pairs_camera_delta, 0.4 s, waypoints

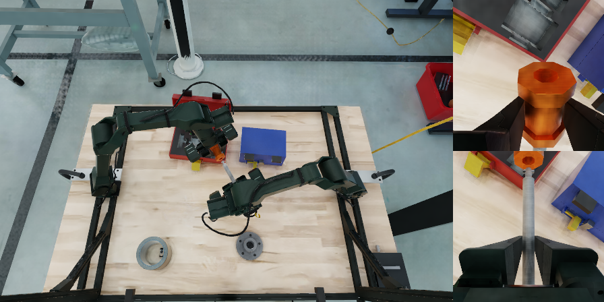R 28 111 932, -11 -19 98, 86 -50 0, 14. L -35 3 968, 26 46 85, 86 -51 1, 28. Camera 1007, 1 -43 -90

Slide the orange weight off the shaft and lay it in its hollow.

R: position x=+29 y=-6 z=-2 rotation rx=+0.0 ry=-0.1 rz=-0.2 grip=-14 | L: position x=-4 y=-7 z=+29 rotation rx=-5.9 ry=-11.2 rz=-21.0 grip=-28
